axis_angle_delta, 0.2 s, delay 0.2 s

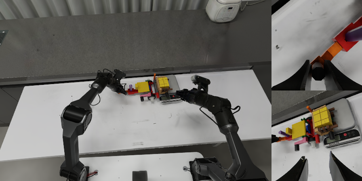R 303 -220 246, 64 33 -70, -1 -90 -43, 29. L 455 99 71, 29 -23 -93, -64 -77 -1, 16. Camera -98 10 933, 53 -1 -85, -5 -100 -2

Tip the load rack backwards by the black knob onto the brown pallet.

right position: 0.1 0.7 -0.1; rotation: 0.94 0.31 0.17 2.9; gripper: 2.9
left position: 0.0 0.0 0.0; gripper: 0.0
